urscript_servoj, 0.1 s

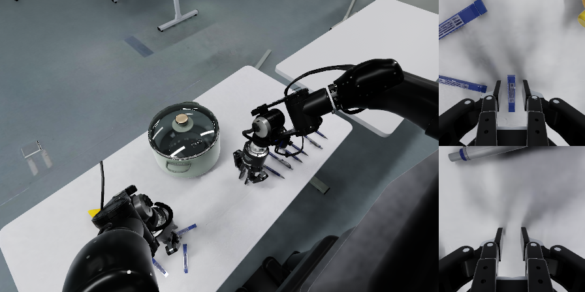R joints 74 -4 -18 55 51 -31 -39, 375 -70 18, -1 19 -98, -100 -2 1, 25. L joints -81 13 47 -51 -57 -9 41, 376 214 19, -5 -20 -98, 97 -25 0, 31. Camera 166 219 725, 43 -36 -83, -64 -77 0
servoj([1.2934, -0.0663, -0.3079, 0.9568, 0.8863, -0.5481, -0.6814]) # right
rq_move(182) # right
servoj([-1.4097, 0.2212, 0.8262, -0.8946, -1.0011, -0.1515, 0.7231]) # left
rq_move(165) # left

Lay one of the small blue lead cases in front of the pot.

servoj([1.2910, -0.0665, -0.3007, 0.9568, 0.8793, -0.5486, -0.6791]) # right
rq_move(186) # right
servoj([-1.4084, 0.2212, 0.8262, -0.8939, -1.0011, -0.1521, 0.7227]) # left
rq_move(168) # left
